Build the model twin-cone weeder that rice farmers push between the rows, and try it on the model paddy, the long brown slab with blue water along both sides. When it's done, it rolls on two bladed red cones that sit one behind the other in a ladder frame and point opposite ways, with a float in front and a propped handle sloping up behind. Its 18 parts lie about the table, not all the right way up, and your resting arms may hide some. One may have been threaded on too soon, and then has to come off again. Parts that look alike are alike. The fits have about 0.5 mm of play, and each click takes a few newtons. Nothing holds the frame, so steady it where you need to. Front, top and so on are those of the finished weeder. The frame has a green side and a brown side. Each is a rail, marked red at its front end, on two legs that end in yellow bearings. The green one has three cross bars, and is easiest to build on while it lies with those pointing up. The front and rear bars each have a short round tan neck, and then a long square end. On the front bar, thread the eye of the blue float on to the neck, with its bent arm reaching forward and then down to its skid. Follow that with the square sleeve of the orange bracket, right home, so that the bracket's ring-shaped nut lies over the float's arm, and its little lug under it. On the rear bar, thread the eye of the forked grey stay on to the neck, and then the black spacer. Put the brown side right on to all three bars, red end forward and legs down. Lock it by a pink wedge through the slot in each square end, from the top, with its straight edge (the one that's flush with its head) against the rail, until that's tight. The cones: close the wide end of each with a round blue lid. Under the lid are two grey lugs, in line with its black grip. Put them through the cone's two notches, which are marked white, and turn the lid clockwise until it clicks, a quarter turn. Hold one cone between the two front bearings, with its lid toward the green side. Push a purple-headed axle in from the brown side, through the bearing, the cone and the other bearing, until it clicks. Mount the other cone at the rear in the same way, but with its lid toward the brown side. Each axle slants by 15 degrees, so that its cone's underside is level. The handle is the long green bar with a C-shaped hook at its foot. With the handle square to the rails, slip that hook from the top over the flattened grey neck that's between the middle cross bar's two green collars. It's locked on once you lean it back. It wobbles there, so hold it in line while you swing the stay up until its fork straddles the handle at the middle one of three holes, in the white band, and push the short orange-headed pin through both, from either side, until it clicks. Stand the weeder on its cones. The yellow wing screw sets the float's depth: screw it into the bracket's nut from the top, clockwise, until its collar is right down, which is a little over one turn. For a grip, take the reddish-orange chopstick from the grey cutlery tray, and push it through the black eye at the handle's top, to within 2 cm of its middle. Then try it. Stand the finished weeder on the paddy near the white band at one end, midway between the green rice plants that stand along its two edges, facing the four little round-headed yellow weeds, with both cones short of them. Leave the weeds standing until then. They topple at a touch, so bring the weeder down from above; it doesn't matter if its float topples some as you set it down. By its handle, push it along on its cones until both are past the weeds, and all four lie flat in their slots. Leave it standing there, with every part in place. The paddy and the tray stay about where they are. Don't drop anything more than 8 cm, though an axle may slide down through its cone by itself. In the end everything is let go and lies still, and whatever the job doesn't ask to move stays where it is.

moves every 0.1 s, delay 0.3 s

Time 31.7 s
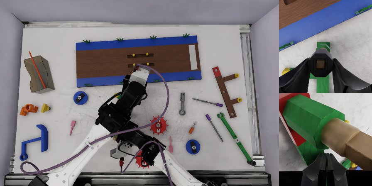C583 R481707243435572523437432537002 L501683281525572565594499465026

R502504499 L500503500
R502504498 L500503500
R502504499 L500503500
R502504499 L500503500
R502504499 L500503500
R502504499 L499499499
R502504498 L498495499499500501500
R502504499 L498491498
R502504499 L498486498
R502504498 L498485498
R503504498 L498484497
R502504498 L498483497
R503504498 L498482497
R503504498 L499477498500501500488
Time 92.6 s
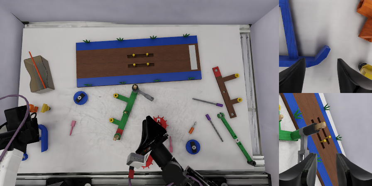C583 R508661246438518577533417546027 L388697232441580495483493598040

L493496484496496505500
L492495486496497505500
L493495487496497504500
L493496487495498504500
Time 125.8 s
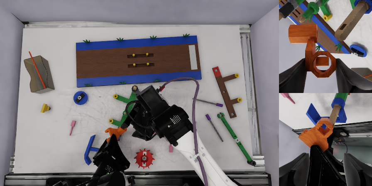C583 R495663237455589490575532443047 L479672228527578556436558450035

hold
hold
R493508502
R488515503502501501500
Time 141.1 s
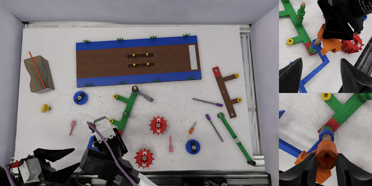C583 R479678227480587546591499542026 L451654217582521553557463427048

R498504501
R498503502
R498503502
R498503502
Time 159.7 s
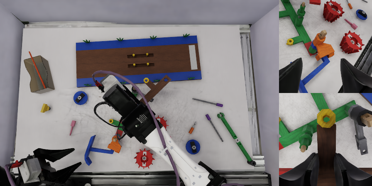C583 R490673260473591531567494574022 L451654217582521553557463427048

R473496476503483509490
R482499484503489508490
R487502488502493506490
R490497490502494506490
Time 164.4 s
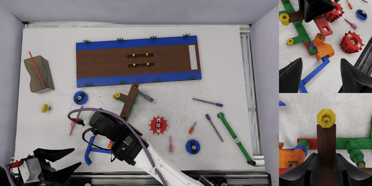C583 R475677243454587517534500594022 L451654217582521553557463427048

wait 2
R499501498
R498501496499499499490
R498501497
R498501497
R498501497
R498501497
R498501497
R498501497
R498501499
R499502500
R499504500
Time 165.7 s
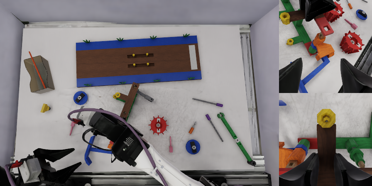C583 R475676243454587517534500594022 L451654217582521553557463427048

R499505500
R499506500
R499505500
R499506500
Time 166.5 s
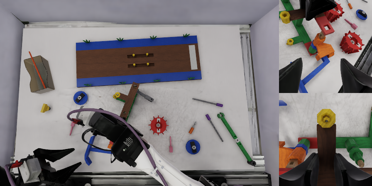C583 R475676243454587517534500594022 L451654217582521553557463427048

hold
hold
R499499499
R499500498
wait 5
R499502500
R498504501501500501490
R499507501
R500510501
R500509500
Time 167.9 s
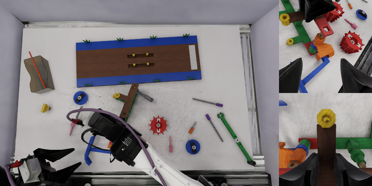C583 R474677243454587517534500594022 L451654217582521553557463427048

R499506501
R498506501
R498506501
R499504501
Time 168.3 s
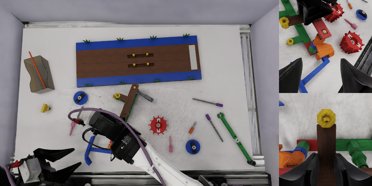C583 R475681243455588516534500594022 L451654217582521553557463427048

R499504501
R499503501
R499502501
R500502500
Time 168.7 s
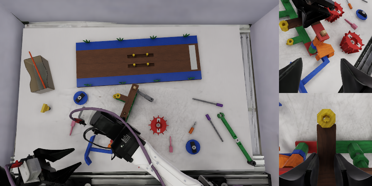C583 R475683243455588516534500594022 L451654217582521553557463427048

R501504499
R500500500500500500490
hold
hold
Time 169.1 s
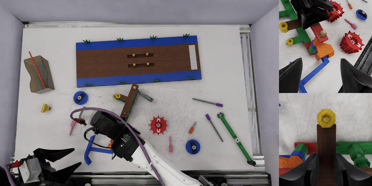C583 R475685243454587517534500594022 L451654217582521553557463427048

hold
hold
hold
hold
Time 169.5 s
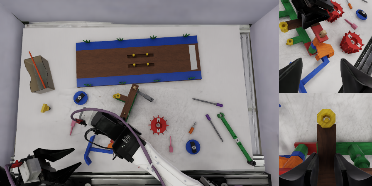C583 R475684243454587517534500594022 L451654217582521553557463427048

hold
hold
hold
R500500500501500501514 L487518516484492510500
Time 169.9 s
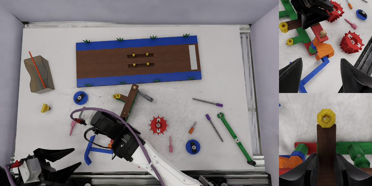C583 R475685243455588516534500594022 L451654217582521553557463427048

R500500500501500501514 L473537532469484519500
R500499500500500500513 L465551541458481528500
R501499499 L463560539454482532500
R505480496499501499500 L462562531457484538494
R508462492498503498500 L460560524460486541494
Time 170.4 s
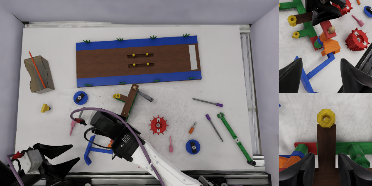C583 R474685243455588517534500594033 L448658222577534554564457436048

R521455483497516497500 L459554520465489546493
R534460473495530497500 L458552519467492548500
R560482456491541493500 L461547516471496547500
R576486447492548493500 L463541514475499546500
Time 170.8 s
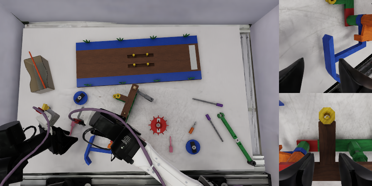C583 R474676243453586518536500593034 L438679235551579532585458467043

R584489446496551496500 L472530511482501537500
R583493450500552498500 L481521509487503529500
R583506456503551500500 L487509504493502519500
R581516461506550500500 L490501501496501513500
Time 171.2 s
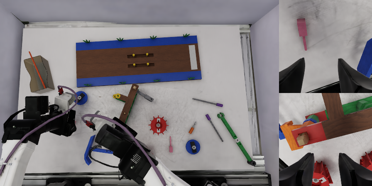C583 R492674228470592525567502574034 L431695241516598506596485475042

R577530468508547502500 L492496498498500508500
R570536474510544504500 L494495498498500506500
R561543482511537504500 L496495497498500505500
R552546487511532504500 L497496497498500504500
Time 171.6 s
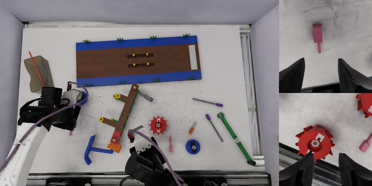C583 R517678213485592536592500539034 L429698242505600500596496474042

R541542492509523502500 L498497497498500504500
R535537494507517500500 L499499498
R522521500506511500500 L500500498
R513510503506507500500
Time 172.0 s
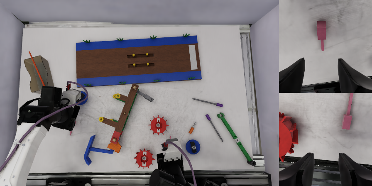C583 R536692205496590544599500510034 L428697242502600499597498474042

R507503505505504500500
R507502504504503499500
R509502503503503498500
R510503503503503497500
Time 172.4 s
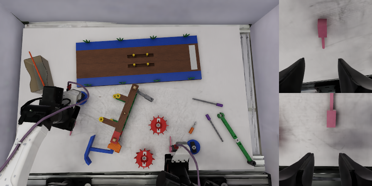C583 R539697204497588546600502503034 L428697242500600498597500474042

R509502502503502497500
R507502501502501497500
R505501501
R503500500
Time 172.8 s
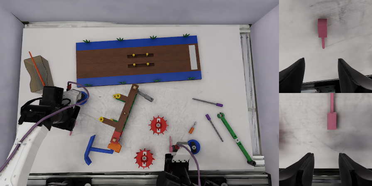C583 R540697205498587548600501501034 L428697242500600498597500474042

R502500499
R501500499
R501501498
R501500499
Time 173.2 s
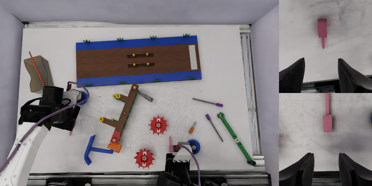C583 R541697205500587550600500501034 L428697242500600498597500474042

hold
hold
hold
R496509507501499502500 L501512504502500500500
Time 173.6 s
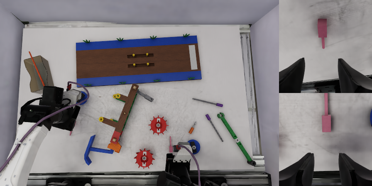C583 R541697205500587550600499501034 L428697242500600498597500474042

R493516514501498503500 L502522507503500499500
R490521518502498504500 L502529509504500499500
R491521518501498503500 L502532506
R490519515501498503500 L501528506
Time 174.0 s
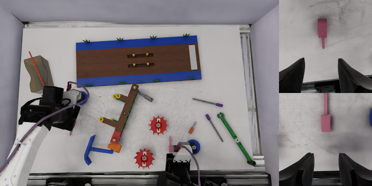C583 R541699205500587550600499501034 L428698242500600499596500474042

R491517512500498503500 L501523505502500499500
R492514510499498503500 L501519505
R493510507499498503500 L501515504
R495509505498499503500 L501514500
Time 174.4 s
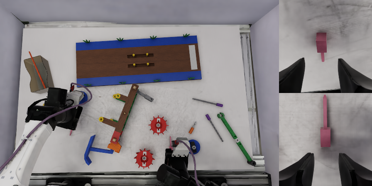C583 R541704209500586551600499501034 L428705242500600499596500474042

R496510503 L501513499500500500500
R499512502497500501500 L500513497
R499513502 L500513497499499500500
R499511502 L500513497
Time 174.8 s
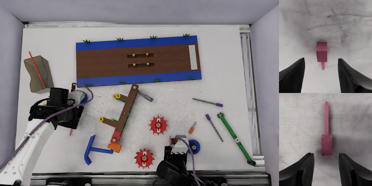C583 R541706211500586552600500501034 L428708243500600500596500474042

R497508502 L500510498
R496505501 L500509499
R495504501 L500507499
R496504500 L500506499
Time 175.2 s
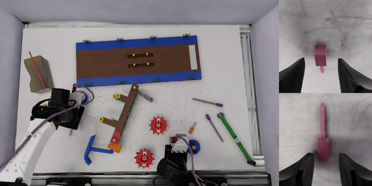C583 R542709211501586551600498501034 L428710242500600498597500474042

R496504500 L500506499
R497504500 L500506499
R497503500 L500505499
R498501500 L500504500
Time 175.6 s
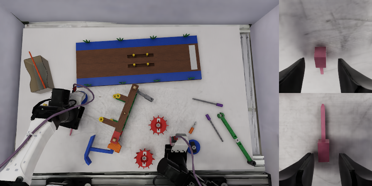C583 R542709212500586550600499501034 L428711242500600499597500474042

hold
hold
hold
hold
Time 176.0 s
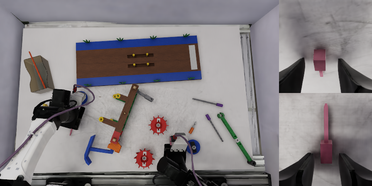C583 R541710212499587549600500502034 L428712242500600499597500474042

hold
R501500500500501499465 L500499499499500500460
R501500500500501499465 L500499499499500500460
R501500500500501499477 L500499499499500500471
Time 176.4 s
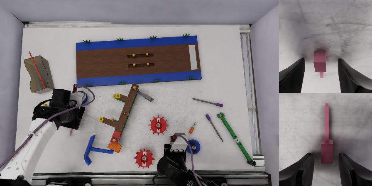C583 R541710212499587549600500502034 L428712242500600499597500474042

R501500500500501499487 L500499499500500500487
R501500500500501499487 L500499499500500500487
R501500500500500499487 L500499499500500500487
R504489498499500497490 L499486496498500500490
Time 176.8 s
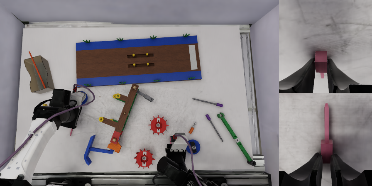C583 R541710211499587549600500502013 L428712242500600499597500474014

R508477495498500496490 L499474492496500500490
R504469498499500498490 L499467496499500500490
R496463503502500502490 L500462505503500499490
R495471504503500503490 L500469507505500499490
R497481503502500502490 L501475507505501499490
R500489501 L500483505504501499490
R499491501 L500486504503500499490
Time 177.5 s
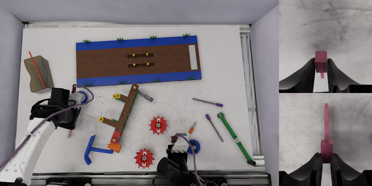C583 R541703211501588548600498502013 L428707241500600496597499475014

R498491502502500502490 L500487506504500499490
R496491503503500503490 L501487507505500499490
R496491503503500503490 L501488507505500499490
R496492503502500503490 L500490505504500499490
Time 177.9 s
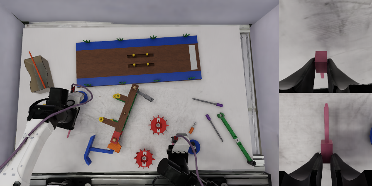C583 R542702211502588547600497502013 L428705240500600495597499475014

R498496502 L500495503
hold
L501503499
L501503499
